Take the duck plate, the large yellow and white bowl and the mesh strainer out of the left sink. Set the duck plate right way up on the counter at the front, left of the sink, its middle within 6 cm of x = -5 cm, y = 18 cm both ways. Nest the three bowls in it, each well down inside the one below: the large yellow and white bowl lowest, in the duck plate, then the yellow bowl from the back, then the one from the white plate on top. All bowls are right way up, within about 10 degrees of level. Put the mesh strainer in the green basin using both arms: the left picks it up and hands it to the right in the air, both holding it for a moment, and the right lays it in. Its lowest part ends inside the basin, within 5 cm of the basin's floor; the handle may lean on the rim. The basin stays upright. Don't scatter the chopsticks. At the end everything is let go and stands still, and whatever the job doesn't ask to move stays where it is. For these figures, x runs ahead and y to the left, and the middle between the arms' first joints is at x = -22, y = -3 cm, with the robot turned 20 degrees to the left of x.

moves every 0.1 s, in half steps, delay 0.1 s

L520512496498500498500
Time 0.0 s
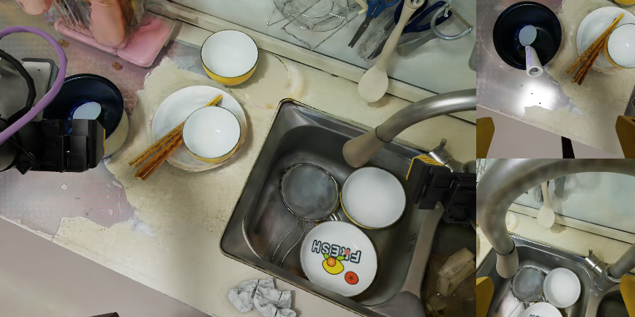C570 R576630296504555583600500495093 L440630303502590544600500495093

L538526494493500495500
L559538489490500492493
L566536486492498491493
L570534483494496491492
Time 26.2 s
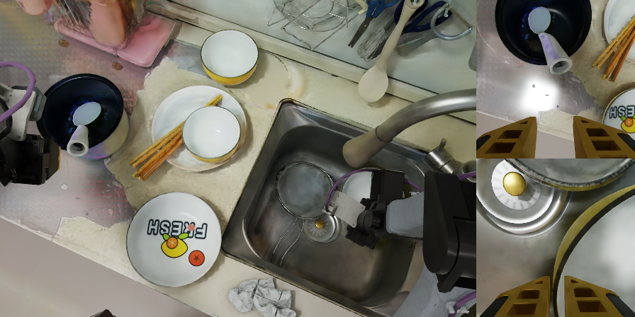C570 R571737294501598519549483585006 L426650305504591540600499490025

R484408483505500503495
R482396492513498505495
R478396494516498507495
R471402482513498512495
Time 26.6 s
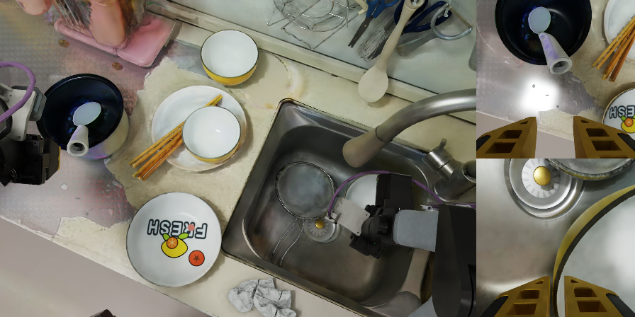C570 R570727288500599517549485586006 L426650305504591540600499490025

R465410471509496512495
R462412465507496515495
R459414464507494515495
R458412464507496515495
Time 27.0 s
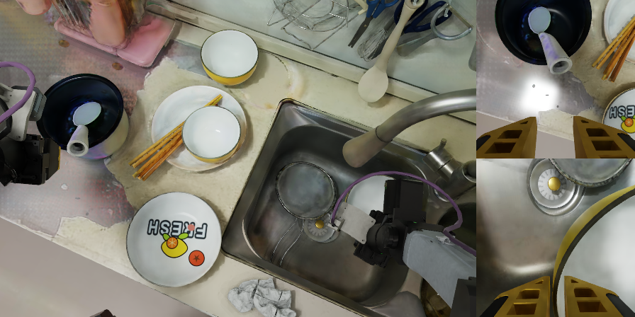C570 R567715282497598519549485586006 L426650305504591540600499490025

R455414463505494515495
R453414461503496516495
R451414461503496516495
R447410471503498514495
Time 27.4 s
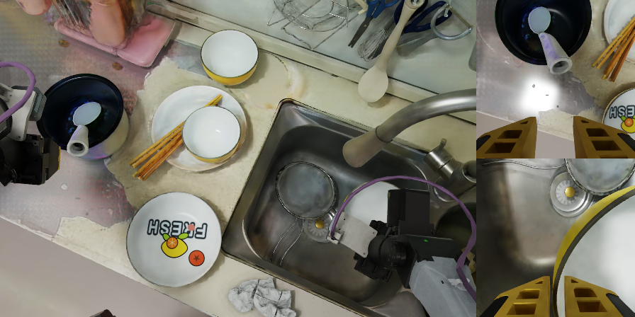C570 R562704275492598519546487588006 L426650305504591540600499490025

R443402482507498513495
R437400491509500512495
R435402492511502512495
R428410489508504510495
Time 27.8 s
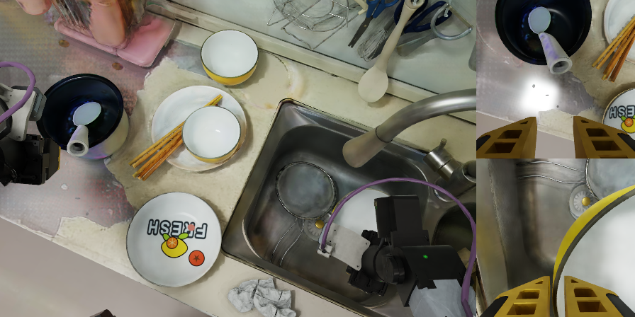C570 R554695269489598516542490590006 L426650305504591540600499490025

R426416489508508509495
R425420494510510506495
R424424500511514506495
R424428508513516503495
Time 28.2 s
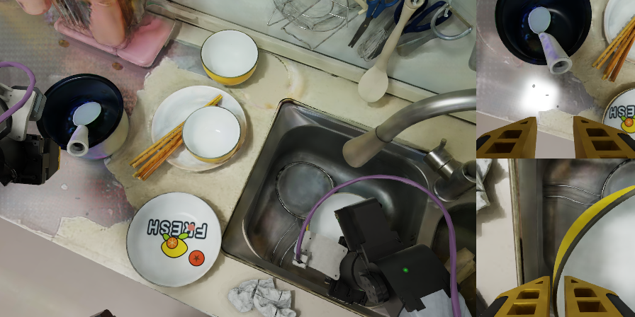C570 R542687264486598512537494593006 L426650305504591540600499490025

R421432513513516503495
R418440518511516504495
R416444518513516503495
R414444520513516503495
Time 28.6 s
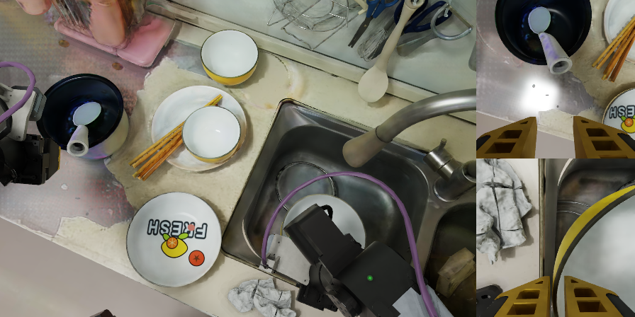C570 R530681262488599511536494593006 L426650305504591540600499490025

R410444521515516503495
R411442523515516505495
R410442521515514505495
R410444521513512503495
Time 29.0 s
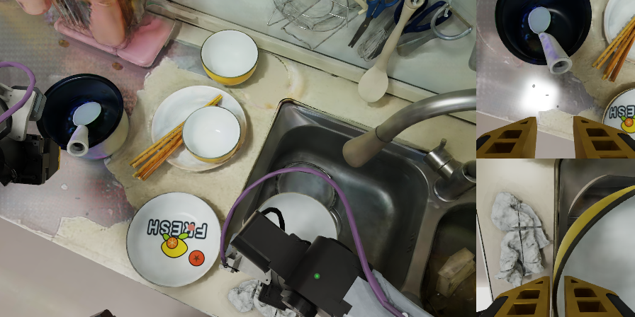C570 R516678262491599511536493593006 L426650305504591540600499490025

R410444519513510503495
R412446517513510501495
R413446515511510502495
R415446512511508502495
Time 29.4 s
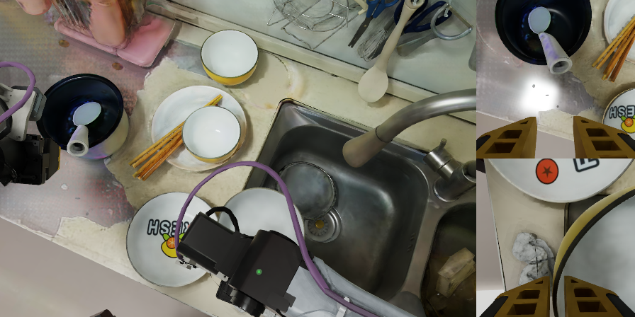C570 R501674263492599511536492593006 L426650305504591540600499490025

R417448512511508502495
R418450509510506500495
R420452507510506500495
R419454505510506500495
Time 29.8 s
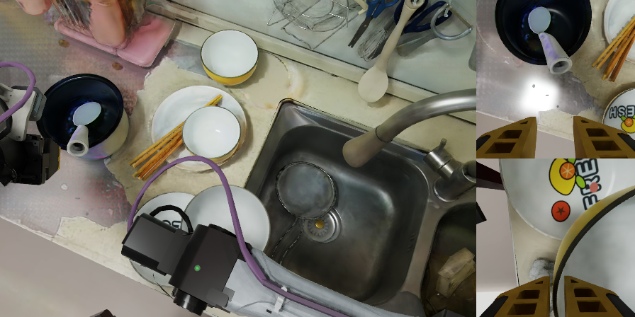C570 R487671263494599511536492593006 L426650305504591540600499490025

R421456503508506500495
R429468501508506500495
R441480500508506500495
R457486499508506500495
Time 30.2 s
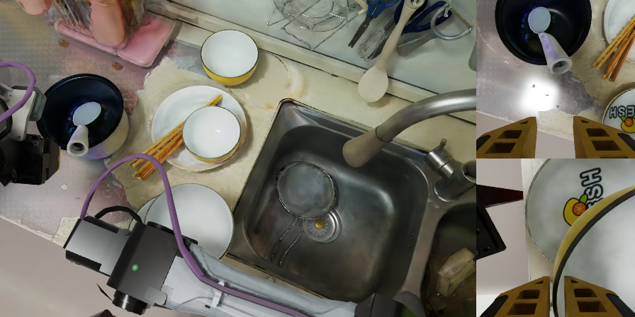C570 R472671263494599511536492593006 L426650305504591540600499490025

R469490500510506500495
R476488503511504502495
R481486506511504504495
R481484508511504506495
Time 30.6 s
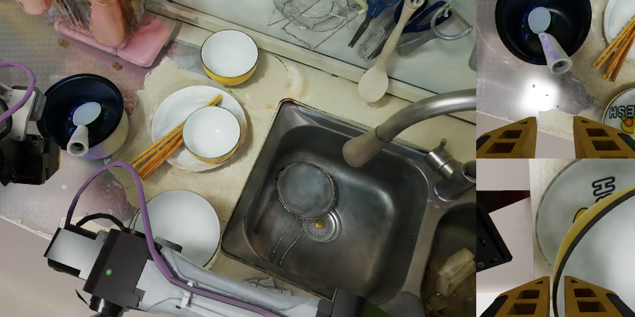C570 R468675261497600509536492593006 L426650305504591540600499490025

R477482509512504508495
R477480509512504510495
R477484509512504510495
R477486509512504510495
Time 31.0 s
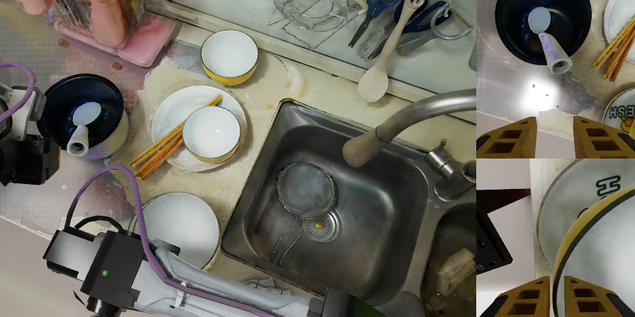C570 R468676261498600509536492593006 L426650305504591540600499490025

R480490510512504508495
R484490510511504506495
R488488509511504504495
R490484508511504506495
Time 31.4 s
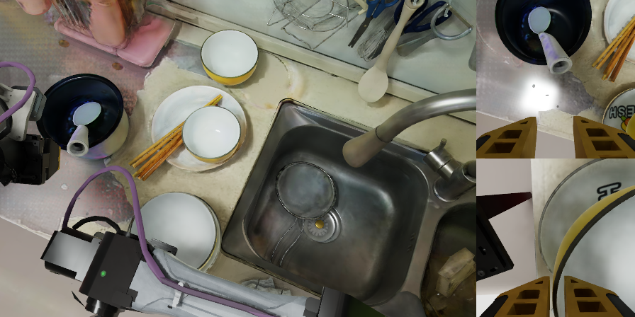C570 R466677261497600509536492593006 L426650305504591540600499490025

R490482508511504506495
R491480508511502506495
R493480508511502506495
R493482506509502504495
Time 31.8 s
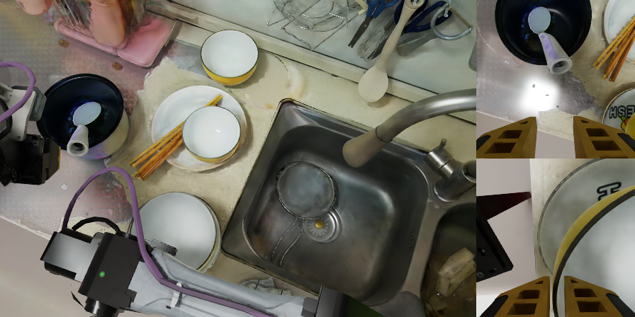C570 R466678261497599510537491593006 L426650305504591540600499490025

R495482505507502505495
R495482505505502505495
R495484505503502505495
R497484503
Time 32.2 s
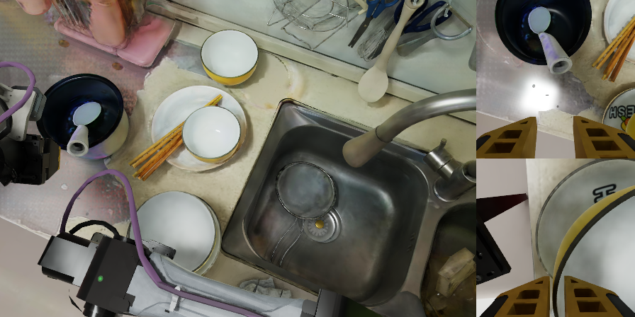C570 R466677262498599513537489592006 L426650305504591540600499490025

R497484503
R496484501
R496486501
R496486501
R498488500
R498488500
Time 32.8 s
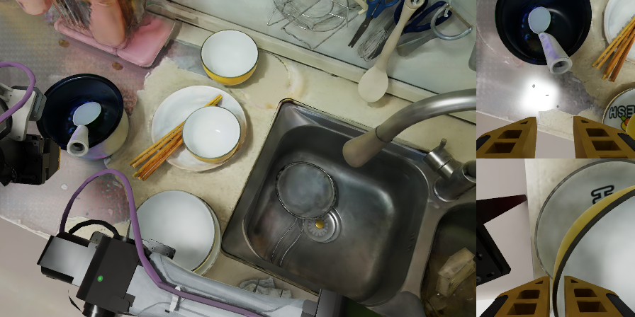C570 R465677262497599514538488592006 L426650305505591540600499490025

R498490500
R500492500
hold
hold
